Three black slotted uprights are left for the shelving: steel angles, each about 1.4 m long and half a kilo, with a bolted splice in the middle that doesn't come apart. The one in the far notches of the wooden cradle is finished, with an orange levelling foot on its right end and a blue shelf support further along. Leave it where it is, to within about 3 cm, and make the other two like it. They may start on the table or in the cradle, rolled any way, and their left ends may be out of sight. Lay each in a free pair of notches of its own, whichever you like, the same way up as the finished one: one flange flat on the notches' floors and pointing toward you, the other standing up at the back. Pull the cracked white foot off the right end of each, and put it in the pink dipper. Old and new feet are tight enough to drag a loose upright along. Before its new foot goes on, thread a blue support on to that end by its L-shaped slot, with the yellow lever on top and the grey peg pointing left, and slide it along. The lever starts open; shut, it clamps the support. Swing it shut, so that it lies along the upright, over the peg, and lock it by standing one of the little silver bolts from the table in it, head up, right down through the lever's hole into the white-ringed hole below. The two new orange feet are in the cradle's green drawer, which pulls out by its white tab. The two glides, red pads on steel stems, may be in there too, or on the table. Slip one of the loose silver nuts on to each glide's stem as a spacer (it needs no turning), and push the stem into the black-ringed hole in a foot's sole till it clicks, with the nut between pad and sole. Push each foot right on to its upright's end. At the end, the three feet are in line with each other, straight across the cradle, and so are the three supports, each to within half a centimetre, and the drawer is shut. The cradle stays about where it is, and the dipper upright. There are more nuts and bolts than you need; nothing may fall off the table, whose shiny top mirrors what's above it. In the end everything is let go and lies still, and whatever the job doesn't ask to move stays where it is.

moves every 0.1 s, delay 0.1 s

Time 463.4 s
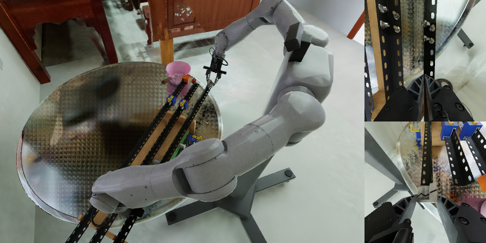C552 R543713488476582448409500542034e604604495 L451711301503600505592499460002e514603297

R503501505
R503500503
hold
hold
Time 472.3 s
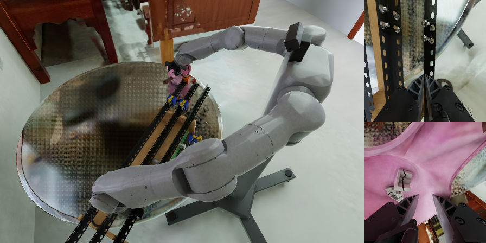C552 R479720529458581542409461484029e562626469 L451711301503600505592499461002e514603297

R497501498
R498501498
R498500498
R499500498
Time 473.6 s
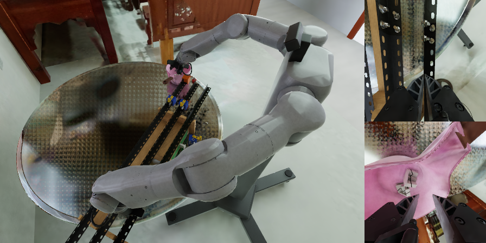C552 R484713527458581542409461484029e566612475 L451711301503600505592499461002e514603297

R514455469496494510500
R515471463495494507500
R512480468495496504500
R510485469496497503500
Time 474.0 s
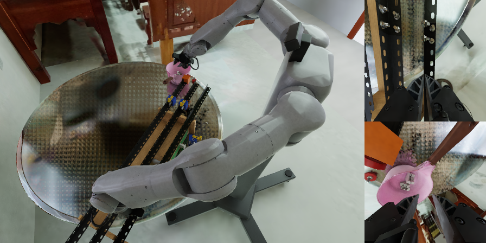C552 R489698515448578534415452480029e576593482 L451711301503600505592499461002e514603297

R506491482498498502500
R507496480498499499500
R510499472497500497500
R511499464496499496500
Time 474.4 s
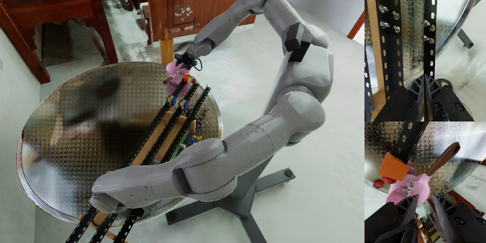C552 R492695506447579530415451480029e580587484 L451711301503600505592499461002e514603297

R505498477498499497500
R505499477498499497500
R508501470497500495500
R509501462496499494500
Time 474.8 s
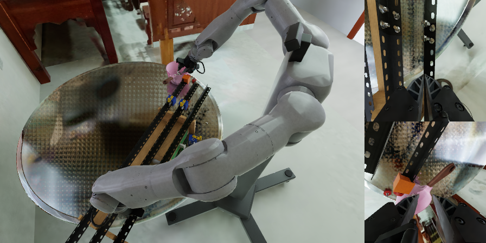C552 R496695495451583527413455482029e581584483 L451711301503600505592499461002e514603297

R504499475498499497500
R505500476498499497500
R509501470497500495500
R509501462497499494500
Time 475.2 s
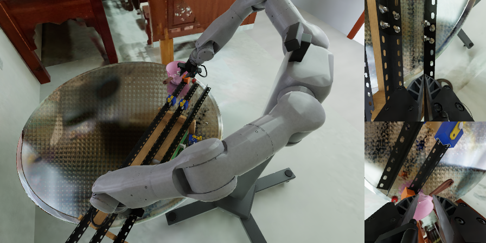C552 R500695483456587523410459483029e579582481 L451711301503600505592499461002e514603297

R505500475498499497500
R506501475498499497500
R509501470497500495500
R509501462497499494500
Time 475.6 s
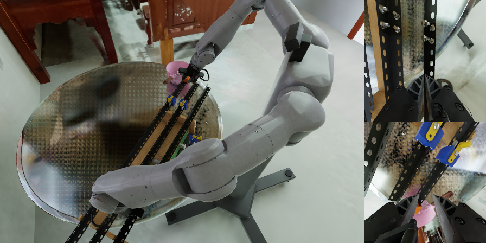C552 R503696472462590520408465485029e577581479 L451711301503600505592499461002e514603297

R505500475498499496500
R506501475498499496500
R510502469497500495500
R511503462496499494500
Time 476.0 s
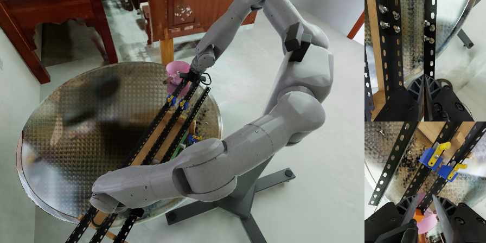C552 R506696461468593516406470486029e574580476 L451711301503600505592499461002e514603297

R507502475498499496500
R507502476498499496500
R510503469497500495500
R511503462497499494500
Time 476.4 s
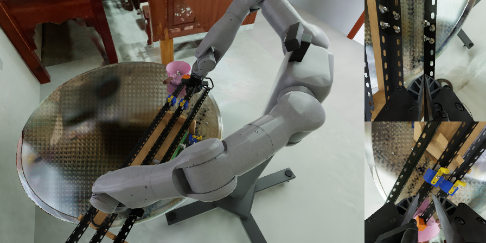C552 R509696449474596512404476487029e571580474 L451711301503600505592499461002e514603297

R507502475498499496500
R507502475498499496500
R510503469497500495500
R511503462496499494500
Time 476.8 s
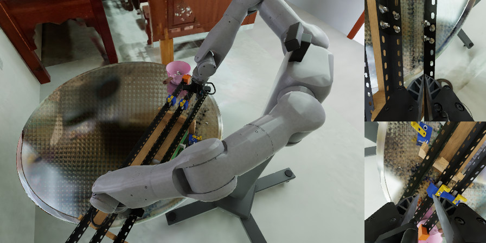C552 R513697438480598509403482488029e568581471 L451711301503600505592499461002e514603297

R508502475498499496500
R506504476497498496500
R508507469496497495500
R509508463495497494500
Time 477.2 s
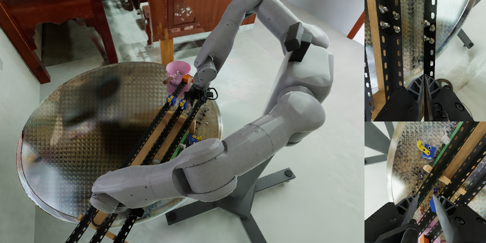C552 R516698426487599504402487487029e564582467 L451711301503600505592499461002e514603297

R506505476497498496500
R504508478496496496500
R505513471494494495500
R507515467493494495500
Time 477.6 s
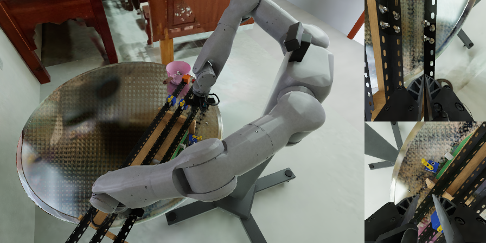C552 R519701416493600498402493482029e560586464 L451711301503600505592499461002e514603297

R505511477495496496500
R504509482496496496500
R502509483496496497500
R502509483496496497500
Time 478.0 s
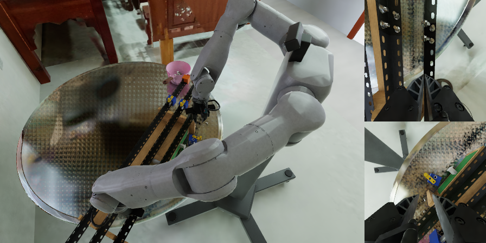C552 R521705406499600490403497476029e556590461 L451711301503600505592499461002e514603297

R503508486497497498500
R502506489498497498500
R501505491498498498500
R500504492498498499500
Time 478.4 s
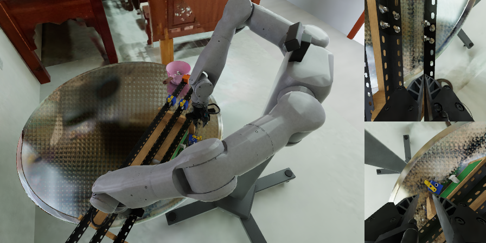C552 R522708402503599487404499473029e554593459 L451711301503600505592499461002e514603297

R501504493
R501503494
R501503494499499499500
R500503494498499499500
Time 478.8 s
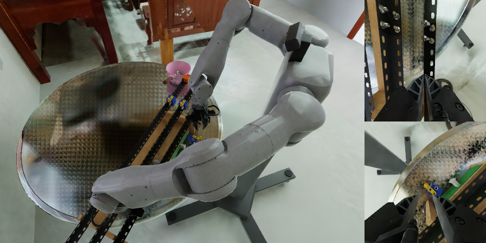C552 R522709399504599485404500471029e553595458 L451711301503600505592499461002e514603297

R500503495
R500502497
R500501498
hold
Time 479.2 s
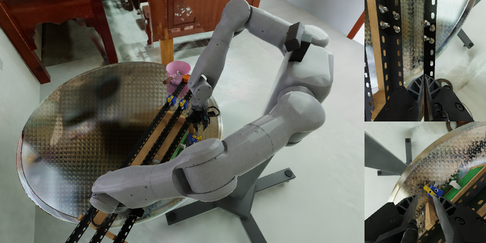C552 R522710398505599484405500470029e553596457 L451711301503600505592499461002e514603297

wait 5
R501509498500498500500
R502517496
R504515498
R503513499
R501512499
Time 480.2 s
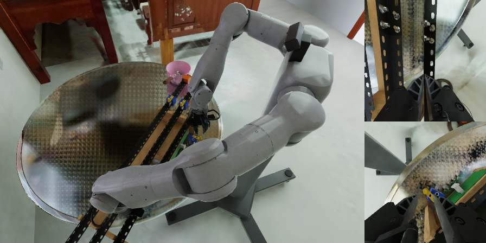C552 R522714397505598483405499469029e551599455 L451711301503600505592499461002e514603297

R503512499
R502507500
R502506501
R501506501
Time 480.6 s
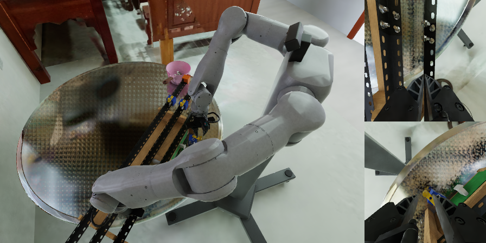C552 R523718396505598483405500469029e551602454 L451711301503600505592499461002e514603297

R502507500
R501507500
R501506500
R501506501
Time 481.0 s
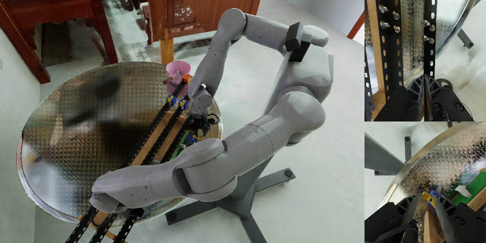C552 R523720396505598483405500469029e550603454 L451711301503600505592499461002e514603297

R501505501
R501503501
hold
R501501501500499500471
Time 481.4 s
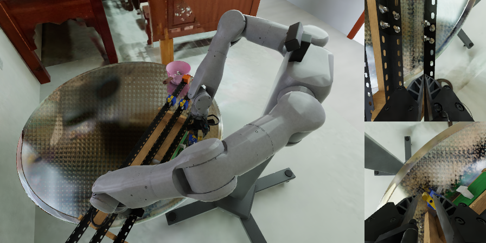C552 R523721395505598483405500469029e550604453 L451711301503600505592499461002e514603297

R501501501500499500471
R501500501501500499486
R501500501501500499491
R500500501500500500491
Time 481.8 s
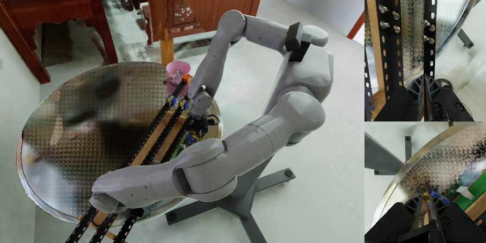C552 R523721395506598484405500468011e550604453 L451711301503600505592499461002e514603297

R501501501500500500491
R501501502
R501500502
R501500501
R501500501
R501500502
R501500502
R501500501
R501500501
R501500502
R501500502
R501500501
R501500501
R501500502
R501485502
R502470502
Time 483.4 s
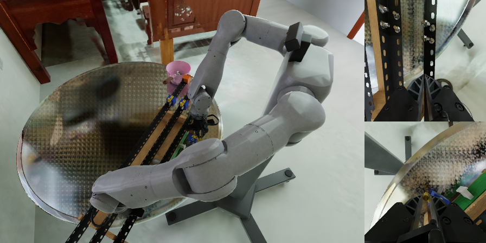C552 R523721395506598483405500467011e550603454 L451711301503600505592499461002e514603297

R500455504499503501491
R500448508498504502491
R500443513497505502491
R501442514497506502491
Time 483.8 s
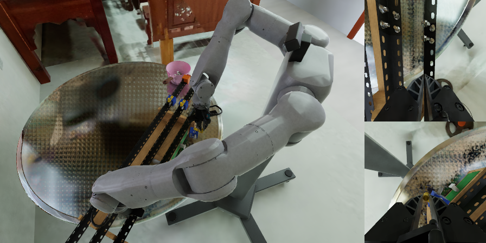C552 R525704397505598481404499471011e555592459 L451711301503600505592499461002e514603297

R502446518497506502491
R504450520497506502491
R506460527498506501491
R508467532500506501491
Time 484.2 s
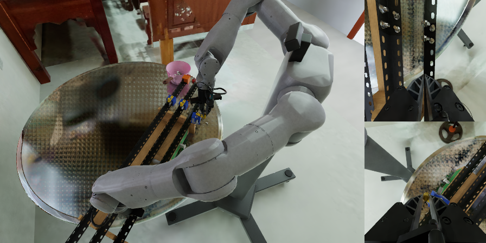C552 R526684404502597477402497478011e567580469 L451711301503600505592499461002e514603297

R510479535501505501491
R511488536501504500491
R510493531501503499491
R510497531502503499491
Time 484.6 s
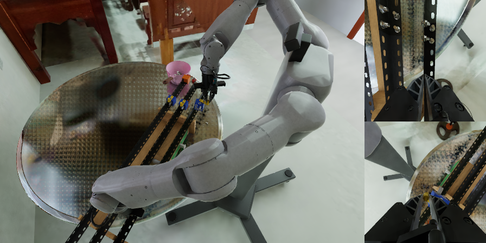C552 R530676417501598478401497484011e579575477 L451711301503600505592499461002e514603297

R511501534502503499491
R512502536502504499491
R508501523501503499491
R509501522501502499491
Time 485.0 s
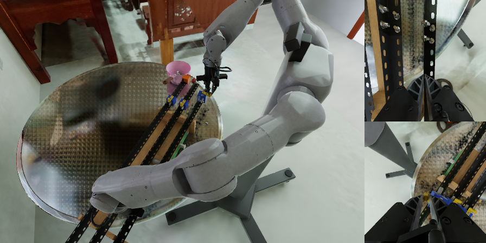C552 R534677430501598481401499487011e588575482 L451711301503600505592499461002e514603297

R511502530502502499491
R513502535502503499491
R508500522
R508501522501503499491
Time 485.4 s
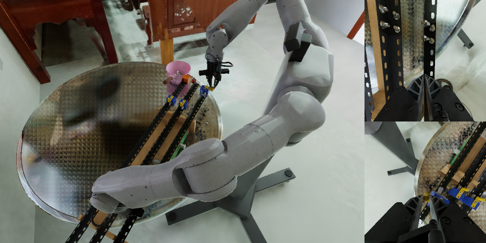C552 R538678441502599483401500490011e595575485 L451711301503600505592499461002e514603297

R511502530502503499491
R512502535502504499491
R507500523
R507501523501502500491
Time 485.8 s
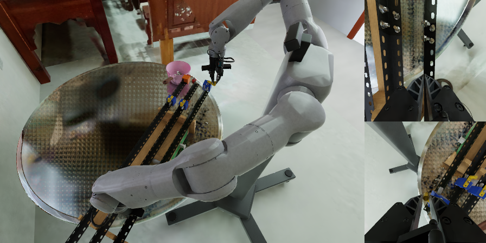C552 R542679452503599486400502493011e602576487 L451711301503600505592499461002e514603297

R510502530502502499491
R511503535502504499491
R507501524501503499491
R508504523501503500491
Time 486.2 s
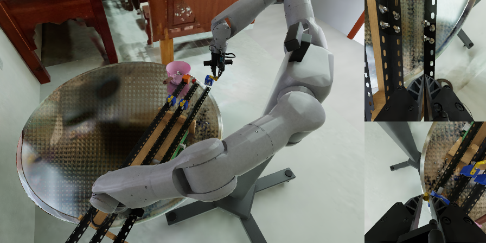C552 R545680464504599488400503495011e608578489 L451711301503600505592499461002e514603297

R510508528
R512511532500503499491
R511516530499503500491
R510521527
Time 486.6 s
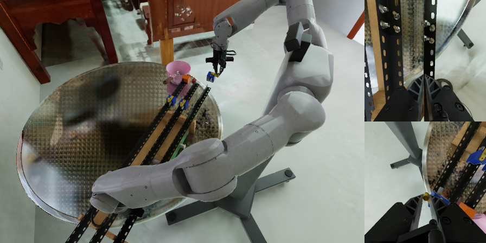C552 R549683475504599490400503497011e612580491 L451711301503600505592499461002e514603297

R511523525497502500491
R510523521497501501491
R509522517498501501491
R508519511497501500491
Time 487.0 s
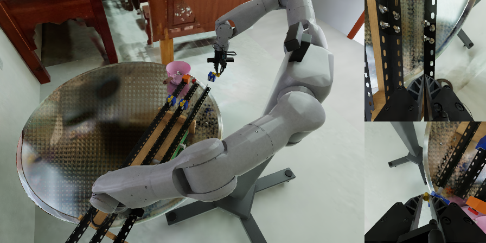C552 R552692485502599487400502498011e615585492 L451711301503600505592499461002e514603297

R506515510
R505512508499501500491
R504510506
R503508505499500500491
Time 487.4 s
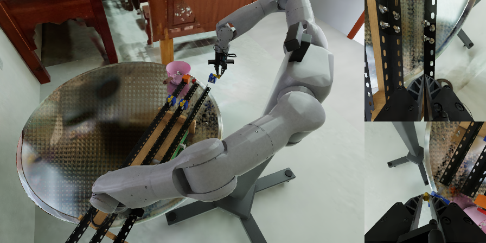C552 R554697489501599485400501499011e615588493 L451711301503600505592499461002e514603297

R503505503
R501504500
R500504498499501501491
R499504497
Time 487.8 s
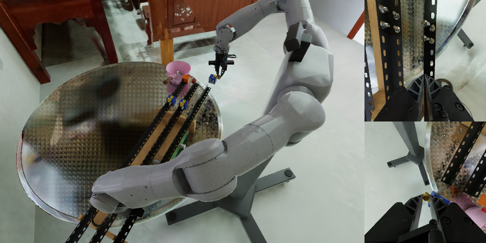C552 R554700489501599484400501498011e614589494 L451711301503600505592499461002e514603297

R498504497
R498504496
R499503498
hold
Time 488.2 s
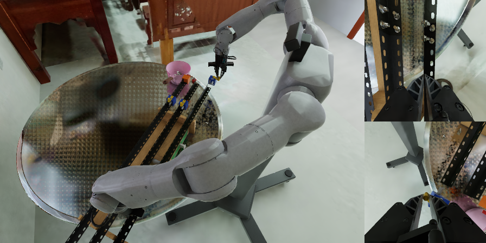C552 R554701488500599483400500499011e614589494 L451711301503600505592499461002e514603297

hold
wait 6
R496500493499499500490
R493500487
R496500491
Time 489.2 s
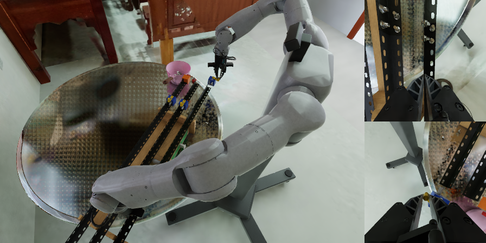C552 R553701487500598483400500499011e613589494 L451711301503600505592499461002e514603297

R498501492
R497501491
R498500492
R498500493
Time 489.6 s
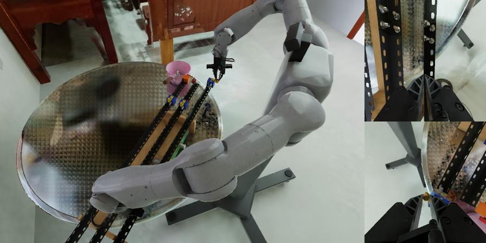C552 R551701483500598483400500499011e610589493 L451711301503600505592499461002e514603297

R498500493
R498500495
R499500496
R498500495
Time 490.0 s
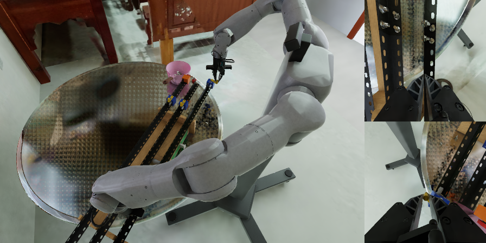C552 R550701481500598483400500498011e609589493 L451711301503600505592499461002e514603297

R499500495
R499500495
R498500494
R498500496
